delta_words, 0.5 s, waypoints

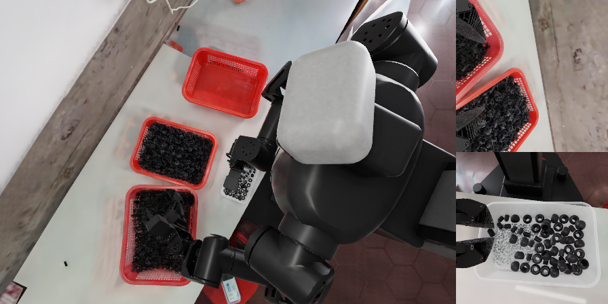R 83 1071 69, 19 98 -11, -91 22 34, 13. L -268 903 -58, -57 58 59, 72 1 69, 92. Camera 1123, 0 99 12, 100 0 0

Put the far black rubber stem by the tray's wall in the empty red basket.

R left 36 up 69 away 109 tipnear 5 ccw 9 tipleft 3 close 3
